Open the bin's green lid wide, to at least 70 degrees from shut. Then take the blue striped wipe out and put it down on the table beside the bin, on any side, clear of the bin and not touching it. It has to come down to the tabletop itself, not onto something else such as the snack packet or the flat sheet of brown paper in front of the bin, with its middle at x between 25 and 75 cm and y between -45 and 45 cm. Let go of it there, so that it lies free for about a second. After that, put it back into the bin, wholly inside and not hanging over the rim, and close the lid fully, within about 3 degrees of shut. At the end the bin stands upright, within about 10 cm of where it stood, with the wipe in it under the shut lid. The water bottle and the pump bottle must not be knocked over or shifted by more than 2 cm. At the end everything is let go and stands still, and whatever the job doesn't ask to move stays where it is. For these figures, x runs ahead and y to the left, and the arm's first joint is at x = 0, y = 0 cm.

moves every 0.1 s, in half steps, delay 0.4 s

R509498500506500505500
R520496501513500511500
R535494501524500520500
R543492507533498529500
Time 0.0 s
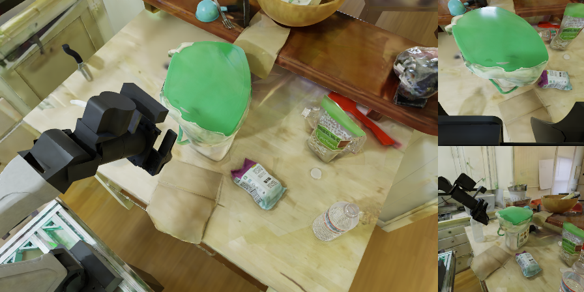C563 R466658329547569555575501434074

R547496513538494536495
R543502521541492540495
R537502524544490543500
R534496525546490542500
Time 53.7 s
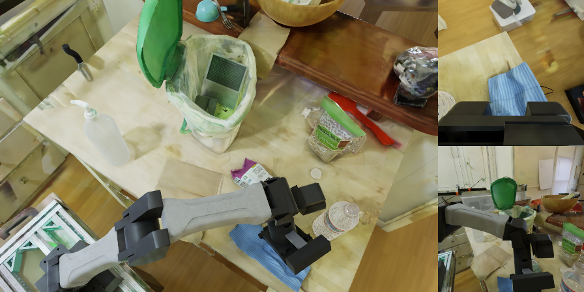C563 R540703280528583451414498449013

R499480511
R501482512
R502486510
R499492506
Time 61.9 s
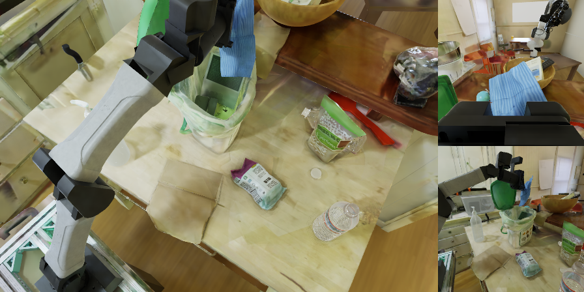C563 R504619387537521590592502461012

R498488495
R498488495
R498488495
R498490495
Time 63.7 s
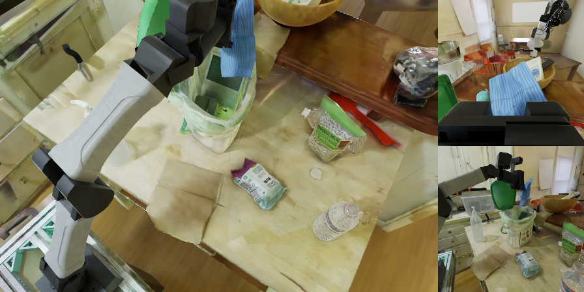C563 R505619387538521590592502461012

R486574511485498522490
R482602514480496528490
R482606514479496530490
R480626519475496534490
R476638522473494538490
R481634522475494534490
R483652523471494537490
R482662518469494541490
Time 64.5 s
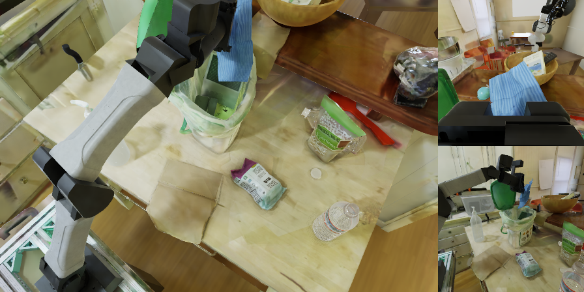C563 R504623387536525590592505461012

R483644516474494536490
R482642509473494534490
R480638504471494528490
R479640497471494524490
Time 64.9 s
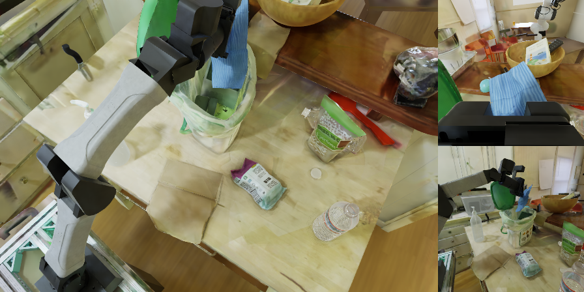C563 R501631388533534588592510462012

R479644492471494524490
R478638485471494519490
R481604484477492511490
R484576483483492507490
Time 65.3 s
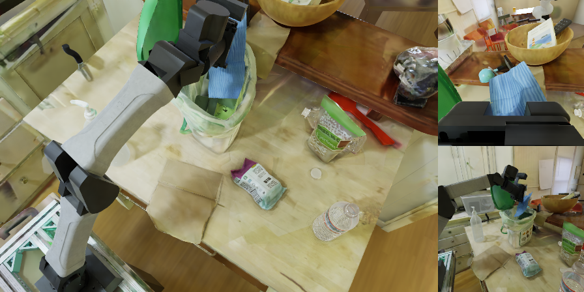C563 R500641387529544585591515461012

R485558484485492504490
R487538489490494502514
R490520493496496500500
R490514493496496500509
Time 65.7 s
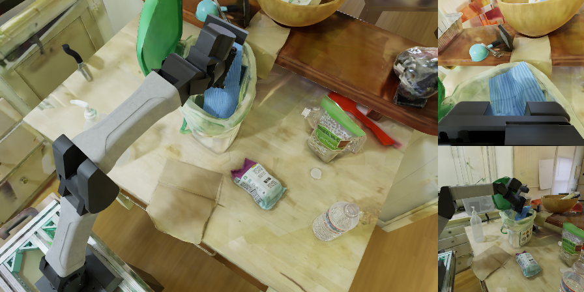C563 R498659385523557579590519460012

R493510497497496501493
R494506499498496499507
R494506499498496499509
R494504499497498501512
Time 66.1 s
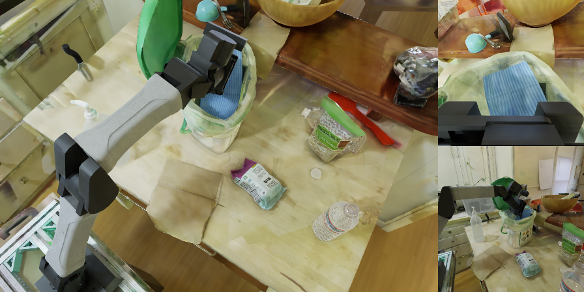C563 R497664383521561576590519460024

R494504499497498501508
R494502499497498501514
R494502499497498501508
R494480484496496498505
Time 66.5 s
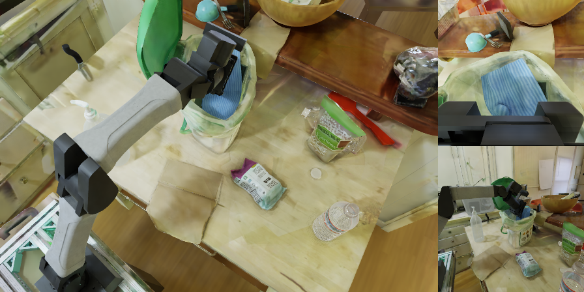C563 R497664383521561576590518461030

R494464471494494495500
R495440451493490492500
R490420438490488489500
R490412418492486489500
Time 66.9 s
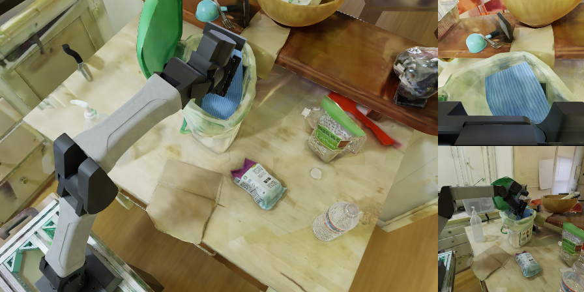C563 R497664383521561576590518461046

R490414404492482489500
R485424387493478492500
R482432380495474493500
R476444384496472494500
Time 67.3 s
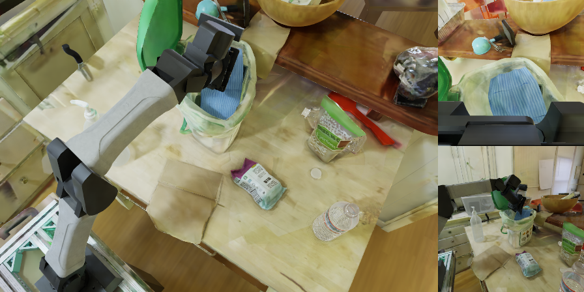C563 R497654379522561576592512464044

R475448395498472495500
R474472434498476499500
R474496470496482503500
R475518492494486508500
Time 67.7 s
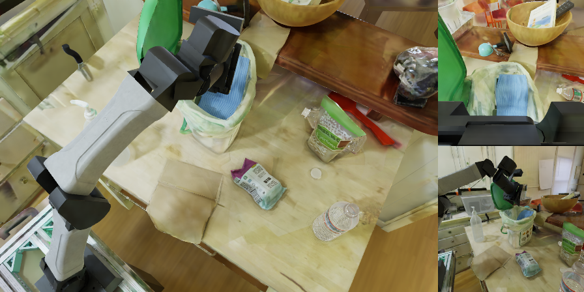C563 R498637362523558578595504470044

R480526499496490509500
R484522501496492509500
R488522503497492507500
R492518503497494505500
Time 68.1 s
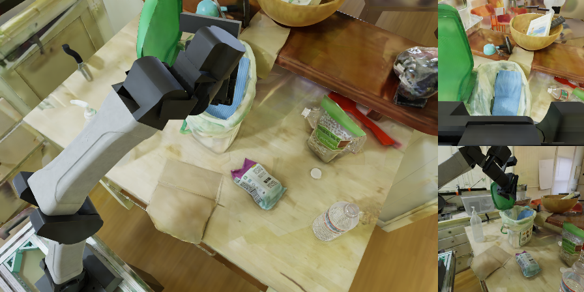C563 R498629351521555580597499475044

R496516505497496505500
R498516504497498505500
R499514502
R503512504
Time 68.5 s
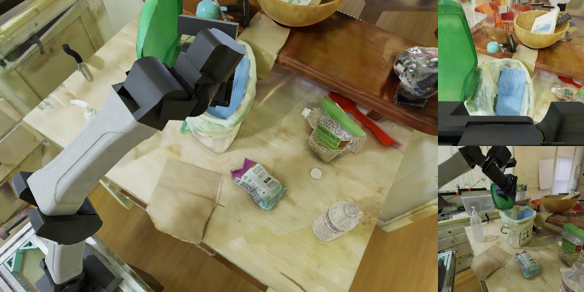C563 R496630350518557580598500478044

R505512504
R505510504
R505510504
R505508503
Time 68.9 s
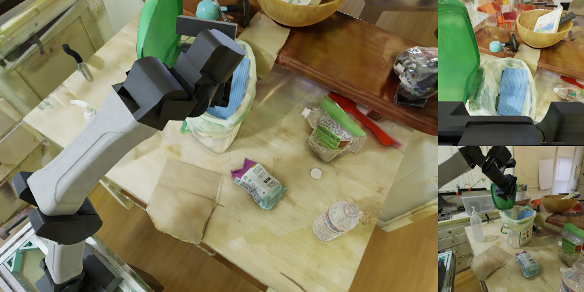C563 R495630350516557581598501480044

R504504502
hold
hold
R500496500
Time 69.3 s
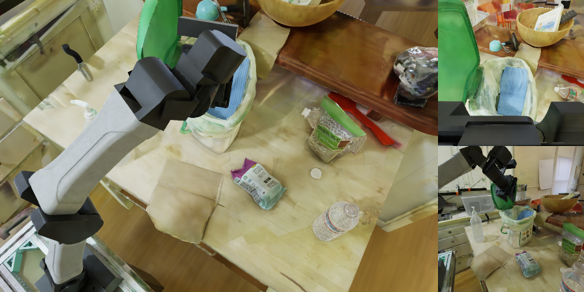C563 R495631351515558580598502480044

R500496500
R500496500
R500496500
R500496500
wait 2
R485490490506506496491
R469482481513510495491
R448464466525516490480
R444424464539522479487
R458408471542522473491
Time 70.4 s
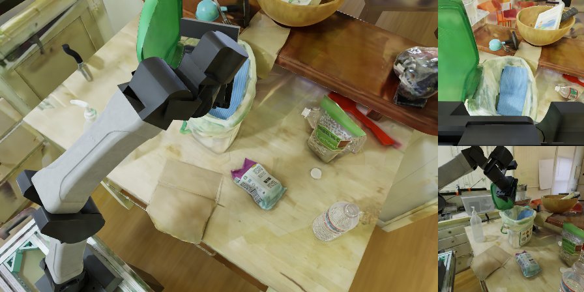C563 R495633351514558580598503480041

R460406481544524472491
R460426487544526477479
R461456488536524486495
R454458498533526487500
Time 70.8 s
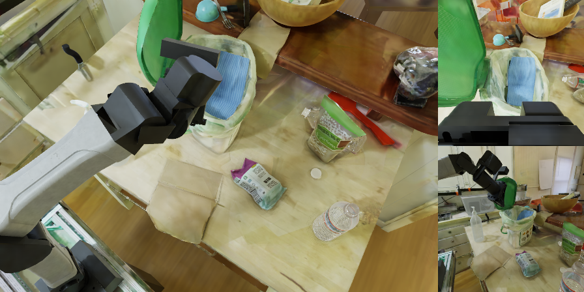C563 R484636344517555582597507476015

R451454505532528484500
R437460507530530483500
R462464500524526487500
R471466501525530490500
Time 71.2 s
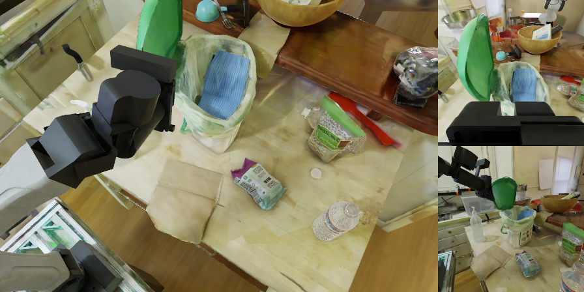C563 R474628341528539588595503469000

R467474504525534490500
R446486507524534492500
R462482500521528492500
R479474499526536492500
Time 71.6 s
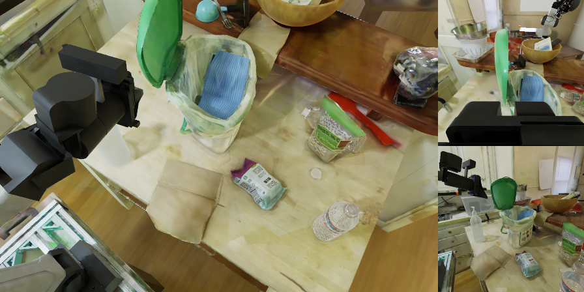C563 R461625344534528590593500464000

R478474505531542490500
R458482513530538492500
R480480533527532495500
R522472546524532496500
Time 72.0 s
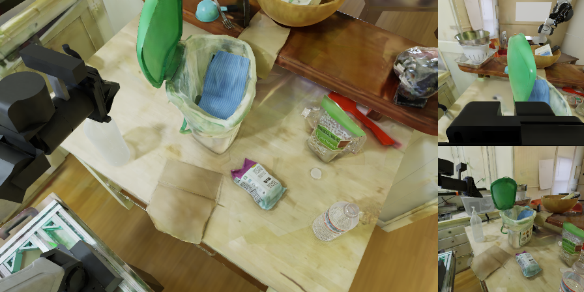C563 R450625348541521589591498459000

R544474561521530497500
R542478573518520500500
R542464575521514499500
R541450577523510498500
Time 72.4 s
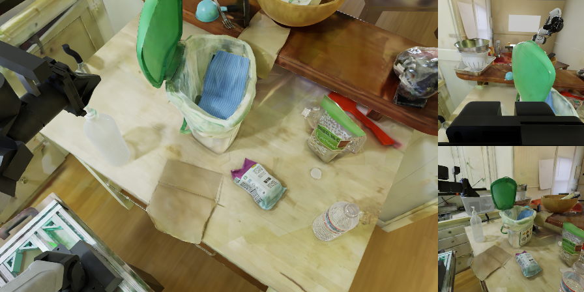C563 R440625353548511587587497452000

R533450551521508497500
R543456549519508498500
R551458551516506499500
R554460559516504499500
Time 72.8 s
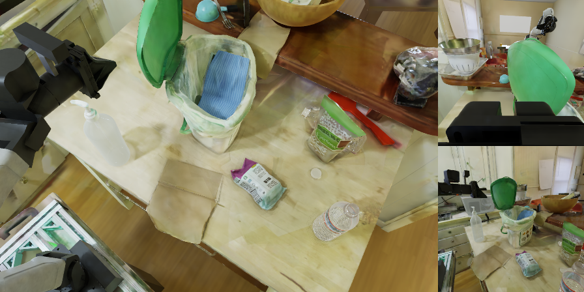C563 R445628366555510583584496445000

R564464551512502499500
R571462543510500498500
R561460529510500498500
R566466514506498501500
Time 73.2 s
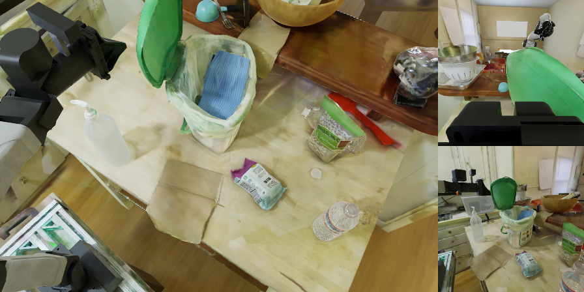C563 R450625374557507582582498443000

R571476505500496504500
R572482503496496505500
R583496493489500508500
R583508489486500511500
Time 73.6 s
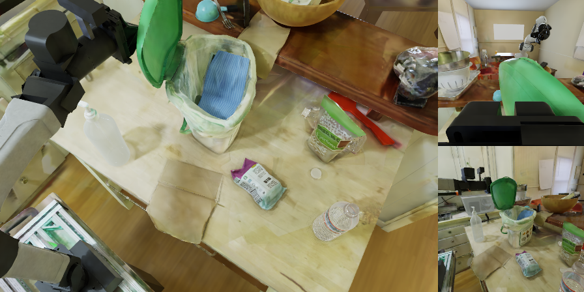C563 R462621382559503580580500441000

R580516485484498515500
R582530482481498517500
R581544479478498518500
R576550481477498520500
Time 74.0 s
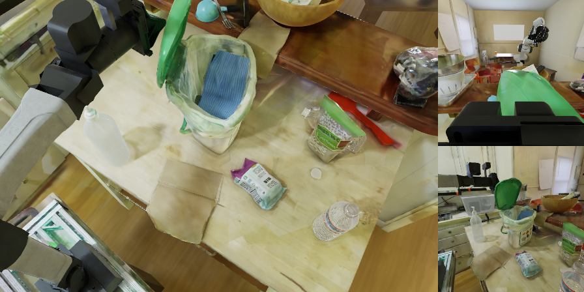C563 R472616383559504581581500441000

R572562479474498521500
R570570478474496523500
R564570477474496523500
R560580477472496522500
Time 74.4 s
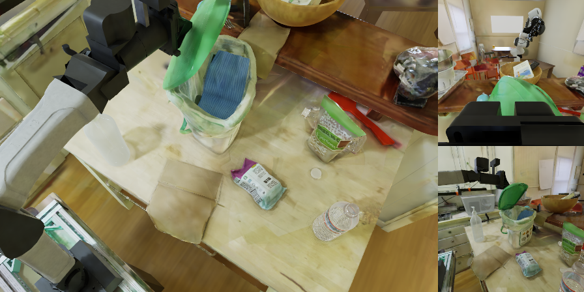C563 R485616380559512580580500441000

R554586479473496520500
R543582480474496517500
R540588481477496516500
R538592481481498513500
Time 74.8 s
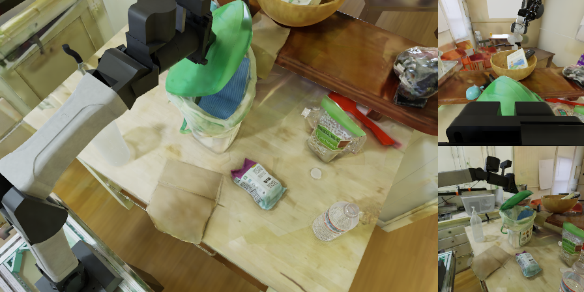C563 R499624378557526578580501440000

R529568485487498509500
R524562487490498506500
R519564489493498505500
R518572491493498505500
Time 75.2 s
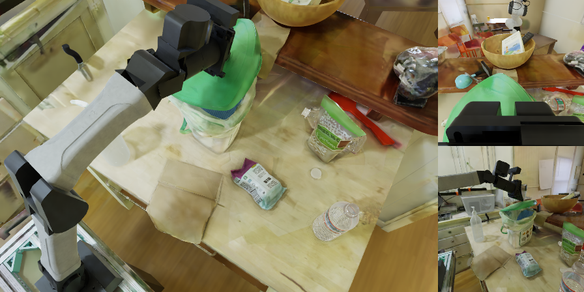C563 R506635376554539575580502441000

R520568492
R520550494
R521540497502500496500
R520522496
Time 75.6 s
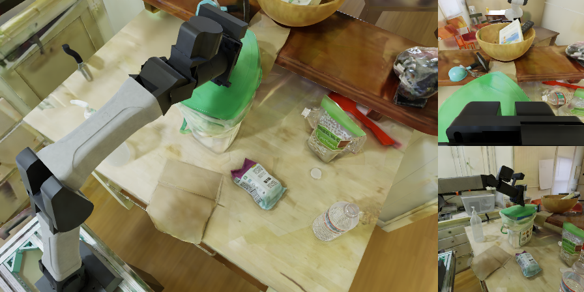C563 R508643374552544573581502441000

R512520493
R508502475
R506482461
R492452438495500502514
